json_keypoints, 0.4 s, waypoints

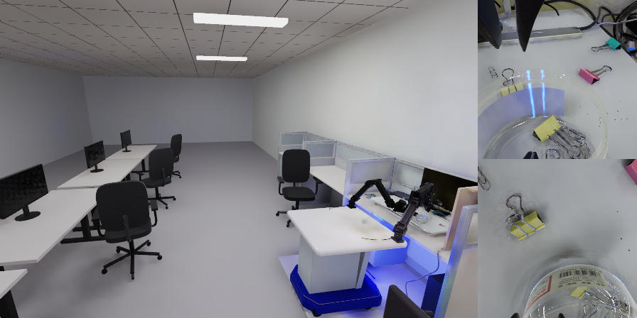R 446 -122 159, 18 -1 -98, -33 -94 -5, 20. L 342 -124 134, 95 -23 -22, -23 -97 4, 0. Camera -1530 -1746 1122, 14 96 -24, 99 -14 0
{"right": {"points": [424.4, -120.1, 276.5, 452.7, -102.9, 159.5, 439.6, -140.5, 157.6]}, "left": {"points": [228.5, -96.4, 161.1, 340.0, -133.7, 134.8, 344.5, -114.2, 134.0]}}

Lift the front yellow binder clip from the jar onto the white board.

{"right": {"points": [395.2, -118.7, 277.2, 418.1, -110.1, 158.1, 397.3, -143.8, 158.2]}, "left": {"points": [227.1, -95.1, 149.3, 337.2, -132.4, 117.9, 342.0, -113.0, 117.9]}}
